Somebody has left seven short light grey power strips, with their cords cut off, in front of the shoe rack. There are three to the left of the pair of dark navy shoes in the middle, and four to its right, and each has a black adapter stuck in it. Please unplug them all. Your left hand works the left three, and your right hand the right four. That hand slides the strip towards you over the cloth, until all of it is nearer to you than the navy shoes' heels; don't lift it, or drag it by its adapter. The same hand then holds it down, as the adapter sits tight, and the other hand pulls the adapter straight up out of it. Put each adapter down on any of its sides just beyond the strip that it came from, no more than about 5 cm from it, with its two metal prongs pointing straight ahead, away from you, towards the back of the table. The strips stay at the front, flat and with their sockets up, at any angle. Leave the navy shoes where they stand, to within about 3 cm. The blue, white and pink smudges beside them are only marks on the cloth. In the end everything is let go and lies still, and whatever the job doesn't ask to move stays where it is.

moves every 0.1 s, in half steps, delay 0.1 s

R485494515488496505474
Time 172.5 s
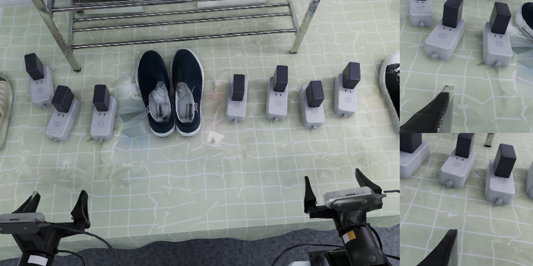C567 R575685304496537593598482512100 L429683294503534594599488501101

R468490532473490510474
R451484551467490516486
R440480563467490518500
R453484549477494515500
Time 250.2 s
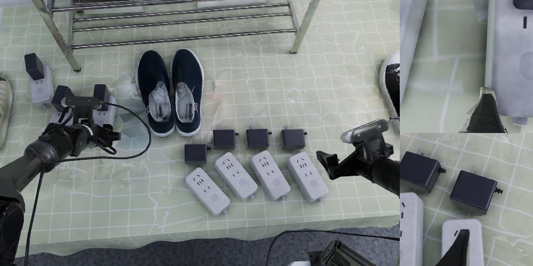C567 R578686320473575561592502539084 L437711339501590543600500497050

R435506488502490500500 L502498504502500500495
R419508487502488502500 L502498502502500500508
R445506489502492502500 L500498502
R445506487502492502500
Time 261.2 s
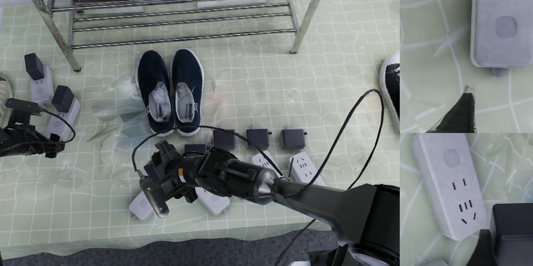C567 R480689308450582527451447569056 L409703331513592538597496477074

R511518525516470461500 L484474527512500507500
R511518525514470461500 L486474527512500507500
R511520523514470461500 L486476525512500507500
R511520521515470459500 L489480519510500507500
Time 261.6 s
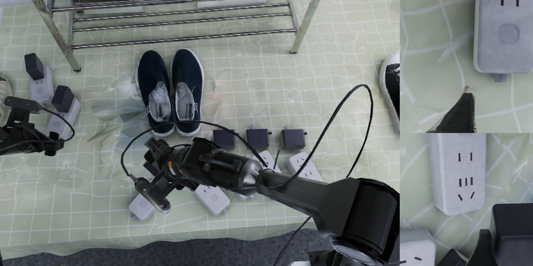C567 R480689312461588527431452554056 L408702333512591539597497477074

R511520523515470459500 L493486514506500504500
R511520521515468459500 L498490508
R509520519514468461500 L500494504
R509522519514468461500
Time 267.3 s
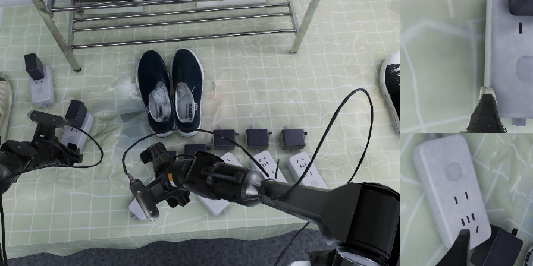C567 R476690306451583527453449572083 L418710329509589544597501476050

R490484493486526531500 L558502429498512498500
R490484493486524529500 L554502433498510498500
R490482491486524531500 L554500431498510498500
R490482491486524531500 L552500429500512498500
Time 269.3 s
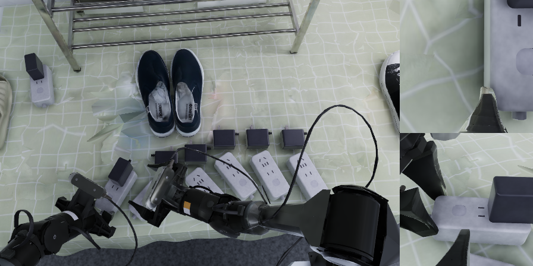C567 R468695302420545540542496591083 L445710291522590538587500451050

R460506526499506512500
R467504522501504510500
R471504520502504508500
R473502520502504506500
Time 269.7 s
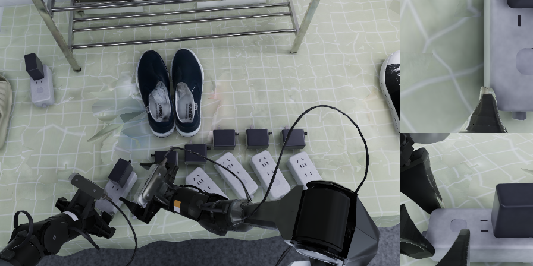C567 R463698304419542541545500589083 L445710290522590538587500451050

R475500521502502506500
R479498519502502506500
R483498517502502506500
R485498519502504506500
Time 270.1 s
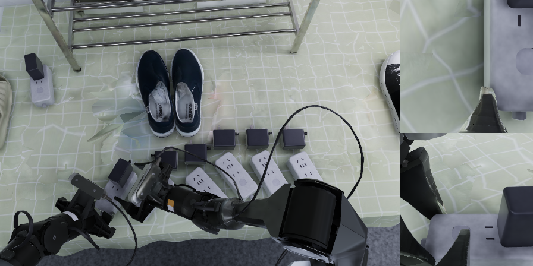C567 R460700305418542540544500590083 L445710290522590538587500451050

R483496519504504506500
R483496521504504504500
R487496519502504504500
R491492517502504504500
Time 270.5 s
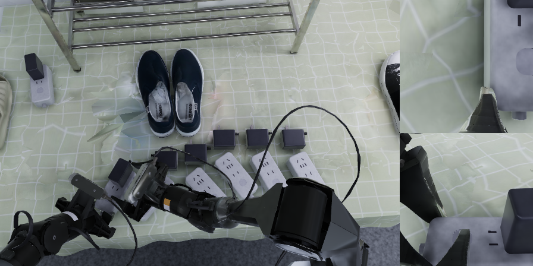C567 R457702306418541540544500590083 L445710290522590538587500451050

R497492516
R497492516
R499492514
R499492514
R499492512
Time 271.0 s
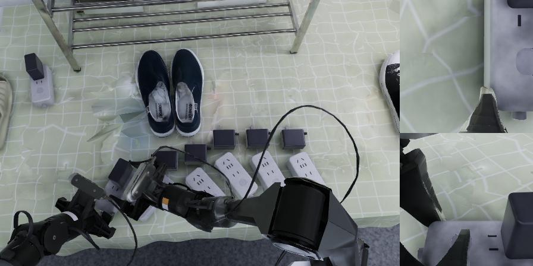C567 R456702306418541541545501589083 L445710290522590538587500451050

R499494510
R500496506
hold
hold
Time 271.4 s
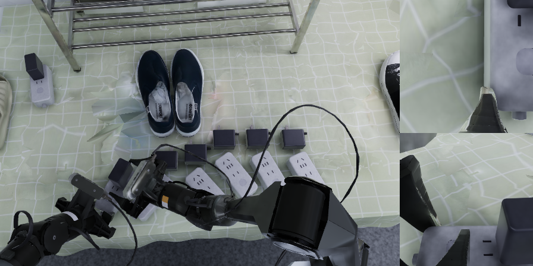C567 R456701308418540542546501589083 L445710290522590538587500451050

hold
hold
R498502508500500500460 L500500500500500500490
R497504518500500500460
R497504516500500500460
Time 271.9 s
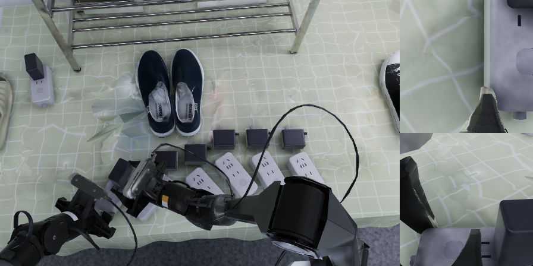C567 R456701309418539542546500589063 L445710290522590538587500451050

R496502504500498500460
R498498502500498500460
R498492502498498500460
R498486502
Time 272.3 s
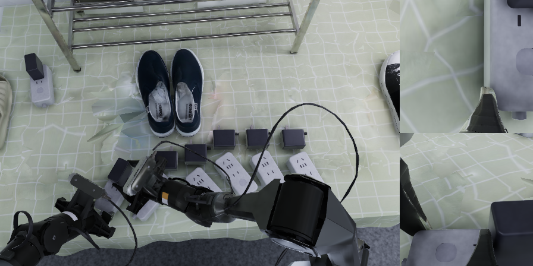C567 R456701310418539542546500589056 L445710291522590538588499452050

R498480502
R498478502
R498474502
R498468502
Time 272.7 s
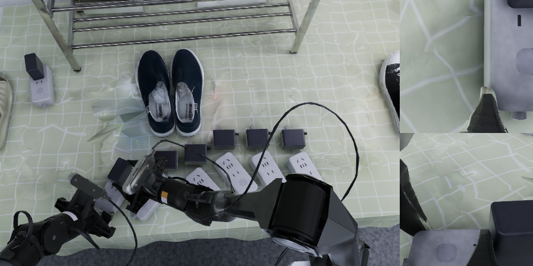C567 R456701310419541542546501589056 L445710291522590538588499452050

R498462502
R498462502
R496464502504498504490
R496466502506498504490
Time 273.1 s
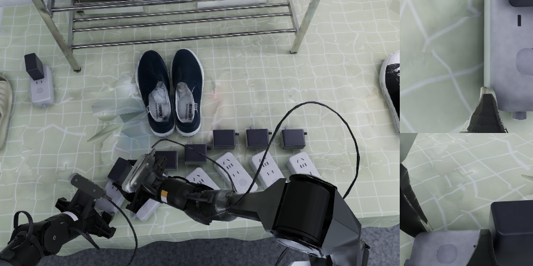C567 R457700310419543541546502589056 L445710290522590538588499452050

R496468502506498504490
R496468502506498506490
R496468502506498506490
R496474502504500504490
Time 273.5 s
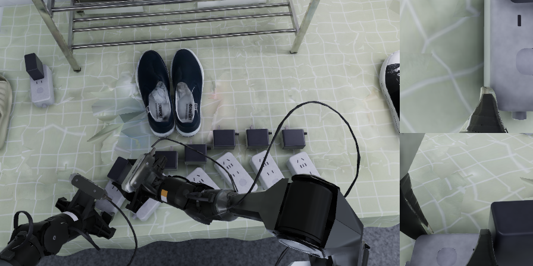C567 R457699310419542541546501589056 L445710290522590538587500450050

R496486502
R496492500
hold
R502508498
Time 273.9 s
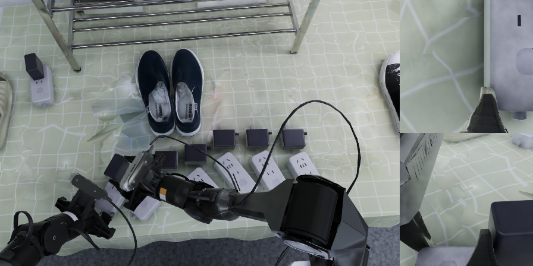C567 R456695310418539542545500589056 L445710290522590538587500450050

R502508498
R502508498
R502508498
R502508498
R502506498
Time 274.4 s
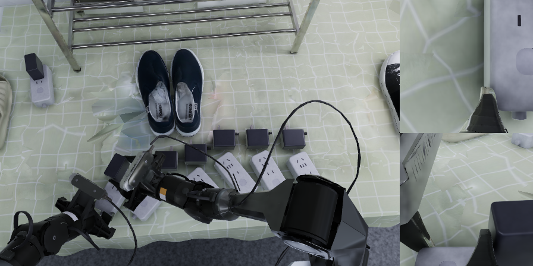C567 R456695311418539542546500589056 L445710290522590538587500450050

R502506498
R502506498
R502506498
R502504500
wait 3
R517492491500498500505 L500498500500500500525
R533482482 L500496500500500500525
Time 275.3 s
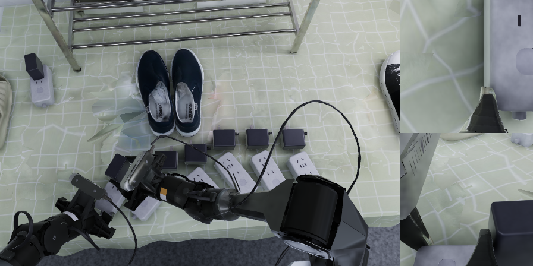C567 R456696310418540542546500589056 L445710290522590538587500451054

R537468478509492490500 L494476492500500500516
R533452480519484481500 L489456485
R519460487526480473500 L479432491502494502500
R510478493526476468500 L470420496502490504500
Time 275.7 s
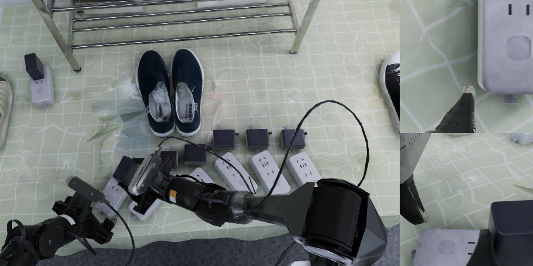C567 R462692308419542541543494590056 L444707287522591536587498451074

R504490496520482473500 L474434502502490502500
R498488502520482475500 L468446526504486504500
R496486506522482475500 L465452552506482504500
R496484508519482477500 L464458562508482506500
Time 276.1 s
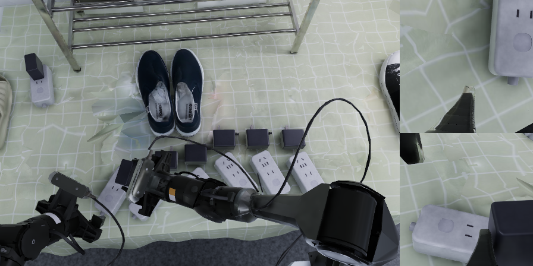C567 R463691307422551537530479593056 L440697288518591537591499458074

R496486508519482477500 L460466570506482506500
R495486510520480475500 L455474575506482506500
R495486510519482477500 L459476574506484506500
R495488510522480475500 L457478580510484505500
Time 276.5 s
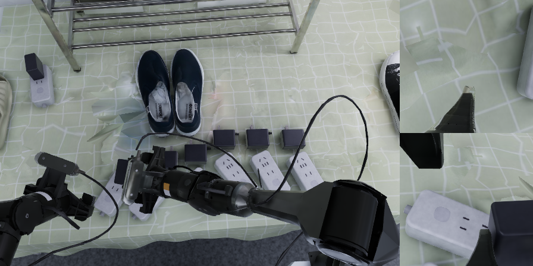C567 R462691307425557535519468593056 L434693296512592538594501467074

R495490510522480473500 L453480583510482505500
R495494510519482477500 L455482577510484505500
R497498512518482475500 L455482581510484505500
R497502512520480471500 L451484583510484505500
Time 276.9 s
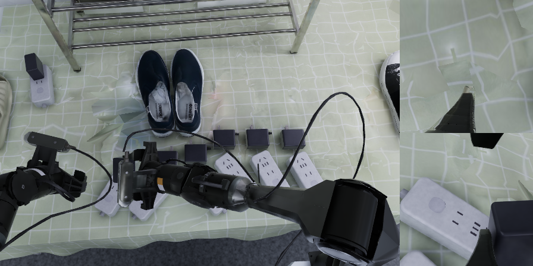C567 R461689309429562533503456590056 L428692308507592538597503477074

R497502512518482473500 L453484577510484505500
R499502514518480473500 L453486579510484505500
R499502514520478473500 L449488583510484503500
R499502514518480475500 L451488577510484503500
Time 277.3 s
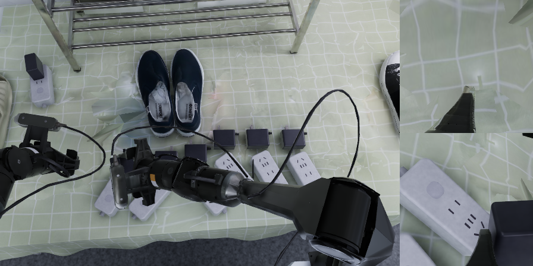C567 R460689310434568532486448584056 L421691319502592539599504486074

R499502512516482475500 L451488579512484503500
R499502514516480473500 L449490583512482503500
R501500514516482475500 L451490575512484503500
R503502514518480473500 L449492577512484503500
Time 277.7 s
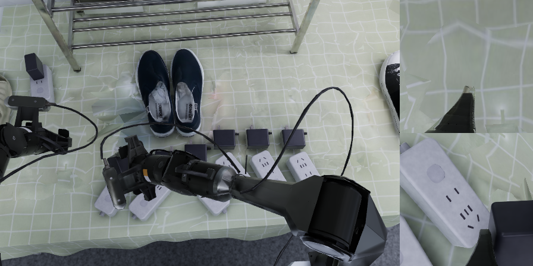C567 R459690311440574531471444577056 L414692330499591541600504495074

R503502516518478471500 L447492581512484503500
R503500514516480473500 L451492575510486503500
R503500514518478473500 L447494577512484503500
R503500514518478471500 L445496579512482501500
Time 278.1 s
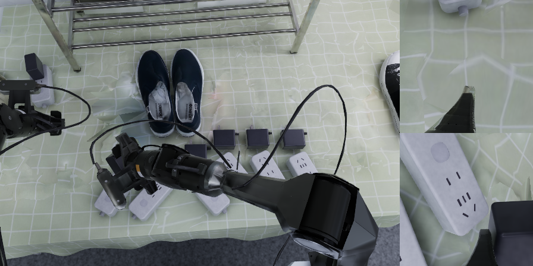C567 R458690313446578531455442568056 L408693340495591542600504504074

R503500514516480475500 L450496573512484501500
R503502514518478471500 L449500575512482501500
R503502514518476469500 L447506579512480501500
R505500512516480475500 L456504563510484501500
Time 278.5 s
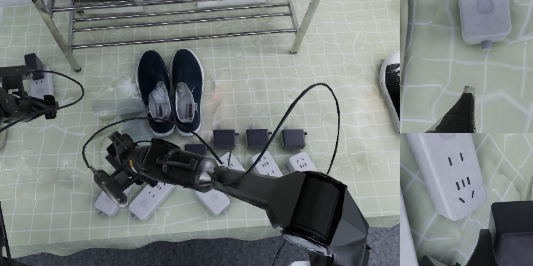C567 R458690316453582532440444557056 L401695351492590543599502513074

R505500512516478471500 L467512550508484498500
R503500512518474467500 L475520543508482498500
R501502514522470463500 L480512535508486498500
R503504514522468461500 L484500525508492502500
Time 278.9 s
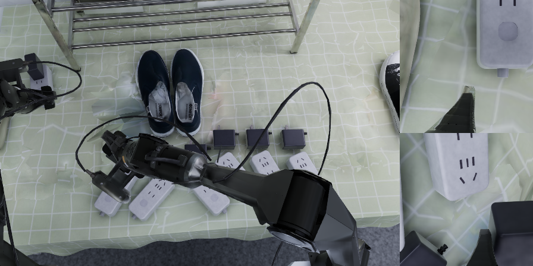C567 R458690319461585534426449544056 L397700357490590542597500523074

R505506514522468461500 L487488519508498504500
R507506514522468459500 L489484517508500504500
R509510517522468459500 L491484517508500502500
R509514517523470457500 L491486517508500502500
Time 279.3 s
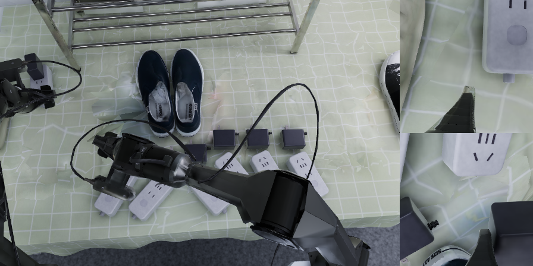C567 R457692321470588538413459526056 L396701357489590542597500526074

R511528521521472457500 L493488514508502502500
R513542521521474457500 L498494508
R513532515514482469500 L500496504
R511530509507490478500
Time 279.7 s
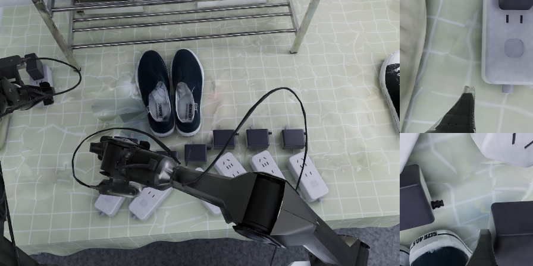C567 R458698324483588544403478505056 L396699360488588545597500525074

R508526502505496486500
R506526500503498490500
R506524500503498490500
R506518500502498492500
